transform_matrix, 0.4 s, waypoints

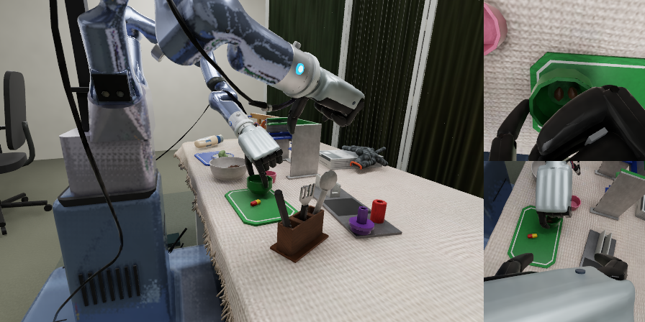R 370 -335 217, 2 67 -74, 96 21 21, 78, tips -10 51 133, -10 145 140, -16 85 83, -34 84 78, -53 89 76. L 328 -171 43, -10 -1 -100, 12 -99 0, 67, tips 20 53 129, 23 138 137, 23 85 77, 39 86 69, 57 92 62. Camera 102 -782 286, 27 92 -28, 96 -28 0
right matrix: -0.292 0.956 0.019 0.370 0.716 0.205 0.668 -0.335 0.635 0.208 -0.744 0.217; gripper: 0.078; thumb: -0.010 0.051 0.133; index: -0.010 0.145 0.140; middle: -0.016 0.085 0.083; ring: -0.034 0.084 0.078; little: -0.053 0.089 0.076
left matrix: 0.988 0.122 -0.096 0.328 0.122 -0.992 -0.008 -0.171 -0.096 -0.004 -0.995 0.043; gripper: 0.067; thumb: 0.020 0.053 0.129; index: 0.023 0.138 0.137; middle: 0.023 0.085 0.077; ring: 0.039 0.086 0.069; little: 0.057 0.092 0.062

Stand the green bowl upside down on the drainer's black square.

right matrix: -0.292 0.956 0.019 0.370 0.715 0.206 0.668 -0.335 0.635 0.208 -0.744 0.217; gripper: 0.085; thumb: -0.010 0.052 0.133; index: -0.010 0.144 0.140
left matrix: 0.976 0.179 -0.127 0.328 0.167 -0.981 -0.101 -0.158 -0.142 0.077 -0.987 0.099; gripper: 0.046
